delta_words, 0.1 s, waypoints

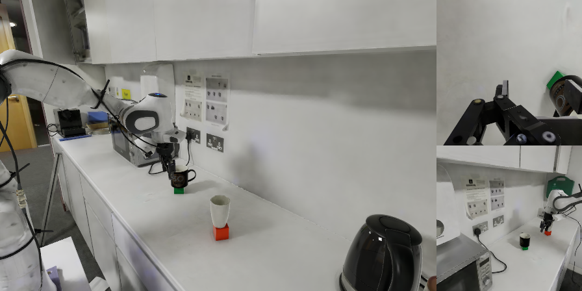R -204 406 865, 3 99 16, -54 -12 84, 68. Camera 577, 1 30 95, 100 -3 0

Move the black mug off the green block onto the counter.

R right 23 up 6 away 61 tipnear 1 close 8
